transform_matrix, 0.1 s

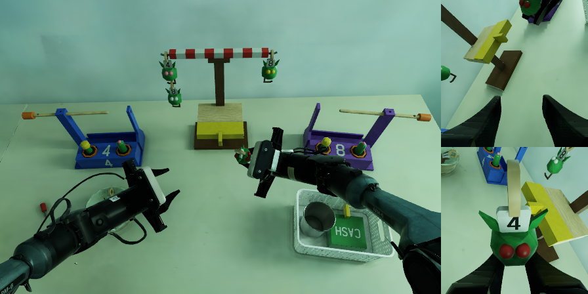R 396 -67 158, 50 69 -53, 85 -29 43, 24. L 322 118 171, 66 -57 -49, -75 -44 -50, 50. Camera 16 -12 766, 56 1 -83, 0 -100 -2
right matrix: -0.140 0.855 0.500 0.396 0.664 -0.294 0.688 -0.067 0.734 0.428 -0.526 0.158; gripper: 0.024
left matrix: -0.072 -0.749 0.659 0.322 -0.696 -0.436 -0.571 0.118 0.715 -0.499 -0.490 0.171; gripper: 0.050

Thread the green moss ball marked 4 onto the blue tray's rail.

right matrix: -0.325 0.851 0.413 0.392 0.611 -0.144 0.779 -0.041 0.722 0.505 -0.472 0.156; gripper: 0.013
left matrix: -0.263 -0.783 0.563 0.326 -0.655 -0.284 -0.700 0.084 0.709 -0.553 -0.438 0.188
